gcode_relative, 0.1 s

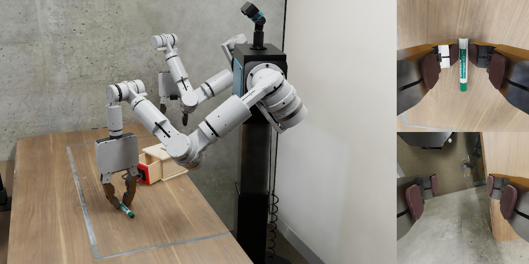R 352 -439 90, 1 0 -100, 100 -1 1, 101. L 565 297 12, -1 0 -100, -89 -47 0, 30. Base. Camera 363 1845 873, -6 -94 -34, -100 6 0

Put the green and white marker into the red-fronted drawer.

T2 G91 G1 X0.2 Y-0.1 Z-1.2 A0.0 B0.0 C0.0 S32.7
